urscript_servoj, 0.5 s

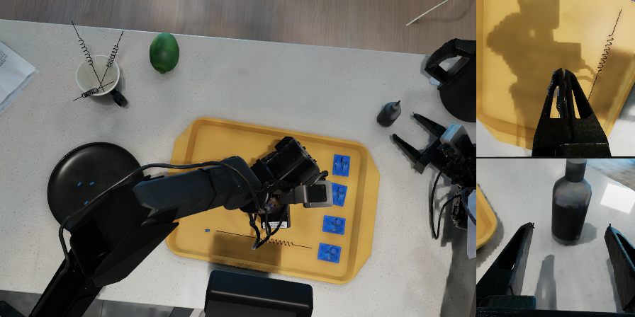R joints -7 156 -87 -72 60 -12, 553 -262 49, 58 80 -18, 81 -58 0, 59. L joints -49 126 -102 34 11 36, 343 -26 160, 20 -30 -93, -97 -21 -14, 1. Camera 144 24 1118, 26 4 -96, 17 -99 0
servoj([-0.1261, 2.7238, -1.5118, -1.2586, 1.0532, -0.2096]) # right
rq_move(106) # right
servoj([-0.8601, 2.2023, -1.7803, 0.5945, 0.1872, 0.6234]) # left
rq_move(252) # left

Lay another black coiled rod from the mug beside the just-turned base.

servoj([-0.1261, 2.7231, -1.5118, -1.2597, 1.0532, -0.2081]) # right
rq_move(105) # right
servoj([-0.8911, 2.3965, -1.9668, 0.7126, 0.2012, 0.7505]) # left
rq_move(255) # left
